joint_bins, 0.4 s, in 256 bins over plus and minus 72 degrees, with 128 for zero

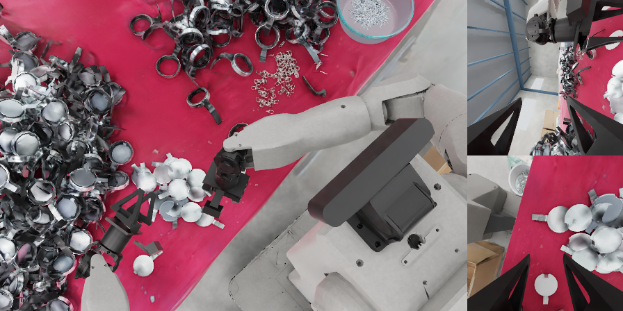R joints -28 -27 68 104 33 -38 76, 354 76 55, -13 28 -95, 91 42 0, 55. L joints -1 57 -30 -91 -67 -53 -47, 457 224 197, 22 -96 16, -2 -17 -98, 76. Camera 157 208 1398, 18 -16 -97, -68 -73 -1

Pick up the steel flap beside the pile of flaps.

130 123 122 128 126 136 129 156 128 128 128 128 128 128 128 215
